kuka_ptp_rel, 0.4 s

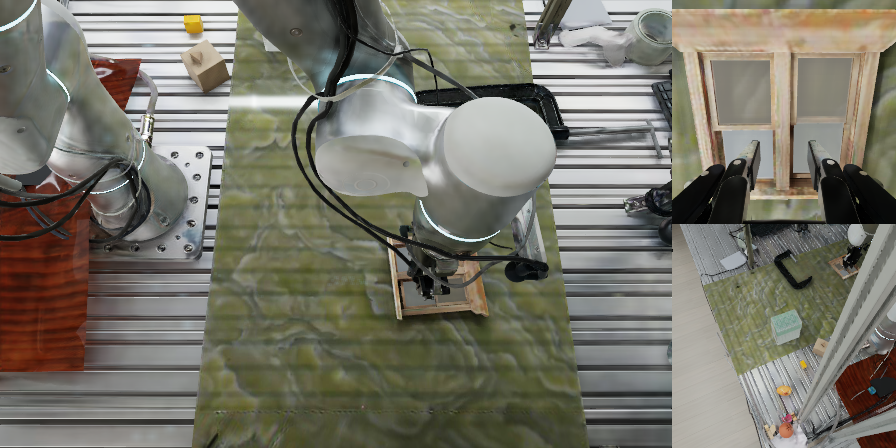R joints -5 -28 1 128 -2 65 -7, 484 -136 22, 0 -1 -100, 9 -100 1, 37. Camera 348 -346 818, 0 35 -94, 100 1 0

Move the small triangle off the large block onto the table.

PTP_REL {A1 0.19, A2 8.07, A3 1.15, A4 0.83, A5 0.17, A6 -7.36, A7 0.23}
GRIP(38.7)
